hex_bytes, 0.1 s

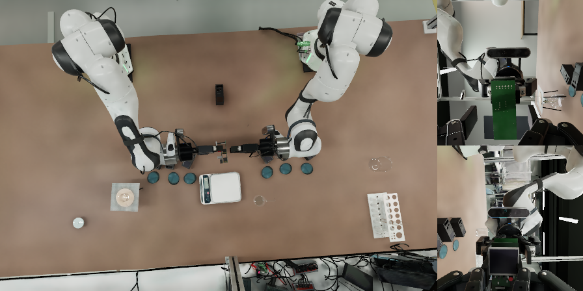R 11 1241 123, 99 0 10, 0 -100 -1, 35. L 58 1240 117, -100 -1 -7, -1 100 3, 68. Camera 1525, 0 99 11, 100 0 0

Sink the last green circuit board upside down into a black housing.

800800800800800800FF9804801826800800800370
